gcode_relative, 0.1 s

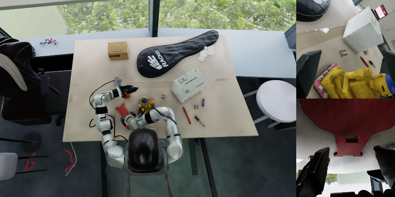R 250 111 29, 49 30 -82, -54 84 -2, 60. L 389 52 155, 38 -89 -27, -50 -44 75, 80. Camera 3 -15 1039, 33 -2 -94, -6 -100 0

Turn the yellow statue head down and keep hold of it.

T1 G91 G1 X-0.7 Y-0.9 Z4.0 A0.0 B0.0 C0.0 S61.6
T2 G91 G1 X0.0 Y0.0 Z0.0 A0.0 B0.0 C0.0 S80.2
